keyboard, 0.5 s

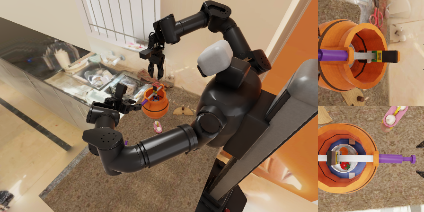R -27 664 827, -7 99 -10, -81 0 59, 43. L -134 747 683, 48 57 66, 81 0 -59, 42. Camera 987, 0 75 66, 100 0 0

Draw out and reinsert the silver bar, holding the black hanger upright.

R> a2 f25 s2 L> d15 f18 w21 x7
